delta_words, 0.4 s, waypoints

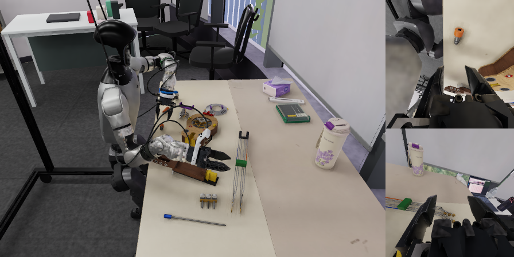R 107 601 642, 97 16 -16, -12 -25 -96, 61. L -133 689 1022, -20 92 -34, 96 25 12, 41. Camera 768, 0 59 81, 100 0 0

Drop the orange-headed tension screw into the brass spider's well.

R right 0 tipaway 0 open 1 L left 6 down 22 away 45 tipaway 11 cw 10 tipright 7 close 1
